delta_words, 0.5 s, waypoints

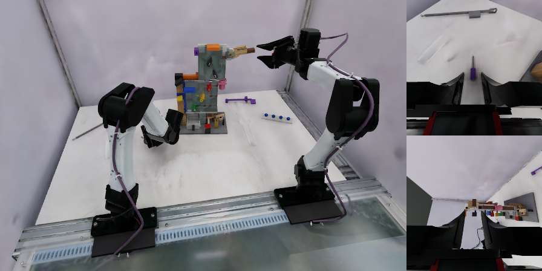R 224 351 938, -51 7 86, 18 98 2, 39. L -233 690 825, -67 36 65, 69 0 72, 43. Camera 727, 0 63 77, 100 0 0

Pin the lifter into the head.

R near 1 tipaway 0 open 1 L left 5 down 17 away 8 tipaway 0 open 1
